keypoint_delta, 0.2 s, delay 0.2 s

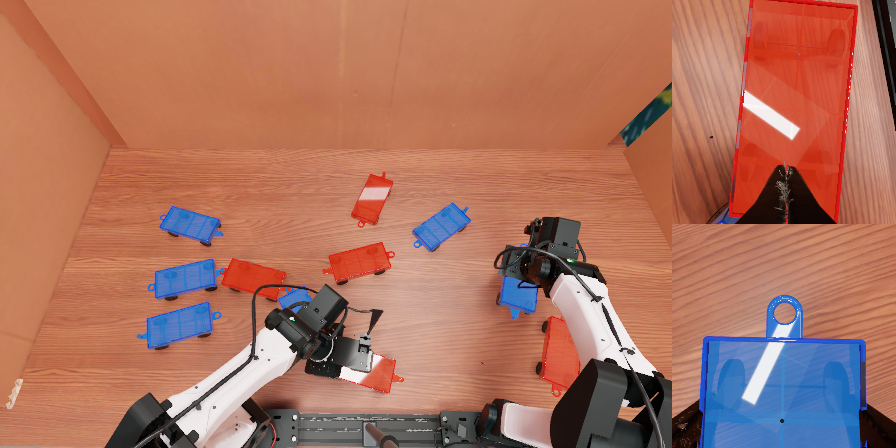R 416 781 313, 19 89 41, 94 -4 -34, 71. L -1 814 116, 42 90 -9, -20 -1 -98, 0. Camera 890, -2 88 48, 100 2 0

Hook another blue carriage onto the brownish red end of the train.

R477489459462496482449496556 L500501500
